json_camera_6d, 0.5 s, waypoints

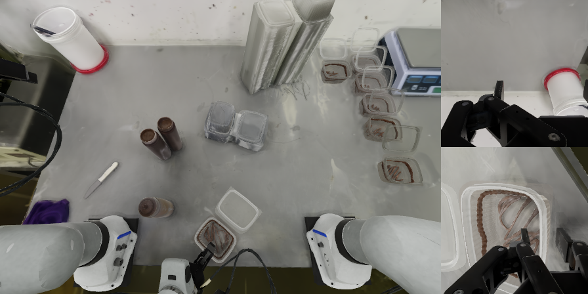R -41 343 602, 31 -5 95, -55 80 22, 35. L -446 -147 394, -1 -12 99, -100 1 -1, 87. Camera 717, 0 -35 -94
{"right": {"position": [-0.041, 0.343, 0.602], "rotation": [0.774, 0.593, -0.223, -0.552, 0.804, 0.222], "gripper": 0.035}, "left": {"position": [-0.446, -0.147, 0.394], "rotation": [0.011, 0.993, 0.119, -1.000, 0.012, -0.008], "gripper": 0.087}}

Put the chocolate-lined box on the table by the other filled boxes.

{"right": {"position": [-0.041, 0.343, 0.603], "rotation": [0.774, 0.593, -0.223, -0.552, 0.804, 0.222], "gripper": 0.012}, "left": {"position": [-0.446, -0.147, 0.394], "rotation": [0.011, 0.993, 0.119, -1.000, 0.012, -0.008], "gripper": 0.088}}
